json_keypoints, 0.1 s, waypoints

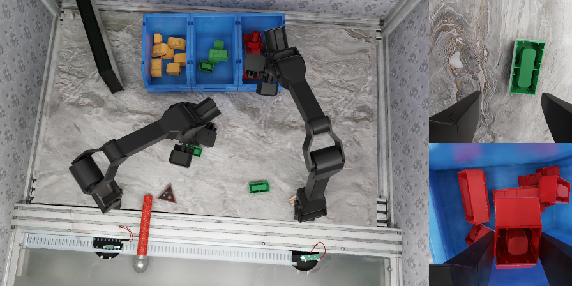R 445 -156 114, 45 15 -88, 89 -7 44, 30. L 190 67 83, 1 -2 -100, -98 19 -2, 50. Camera -53 -26 1223, 20 1 -98, 6 -100 0
{"right": {"points": [390.9, -173.6, 219.9, 422.4, -154.1, 103.1, 466.9, -157.6, 125.1]}, "left": {"points": [188.7, 70.0, 202.9, 155.9, 73.7, 82.4, 224.3, 60.6, 83.5]}}

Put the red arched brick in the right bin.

{"right": {"points": [415.4, -175.9, 218.6, 460.6, -157.9, 108.4, 478.4, -159.4, 117.3]}, "left": {"points": [171.4, 59.0, 199.0, 136.8, 67.1, 79.2, 204.3, 50.6, 78.8]}}
